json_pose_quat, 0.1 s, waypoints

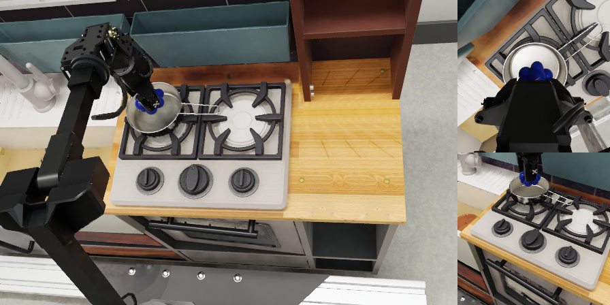R 374 69 94, 1 -1 -100, -64 -76 0, 41. Camera 3 -249 717, 38 23 -89, 9 -97 -22
{"arm": {"position": [0.374, 0.069, 0.094], "rotation": [0.000, 0.939, -0.343, 0.008], "gripper": 0.041}}

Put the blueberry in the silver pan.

{"arm": {"position": [0.374, 0.070, 0.061], "rotation": [-0.002, 0.939, -0.343, 0.008], "gripper": 0.000}}
